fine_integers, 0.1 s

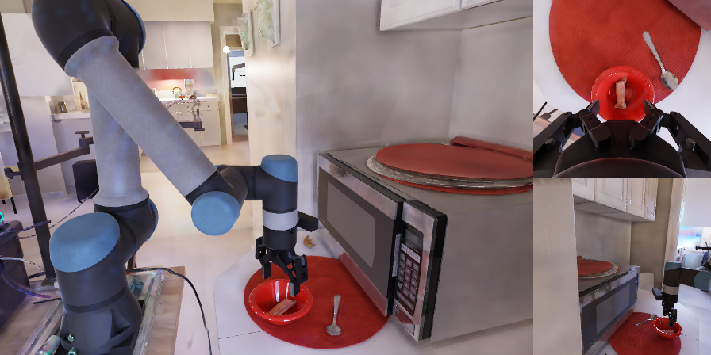R 379 45 85, -1 0 -100, 56 -83 -1, 85. Camera 258 -603 552, 14 94 -30, 99 -15 -2
37909,4521,8539,-30028,-9098,91,8493

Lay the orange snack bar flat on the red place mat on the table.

37926,4499,8446,-30035,-9089,71,8100
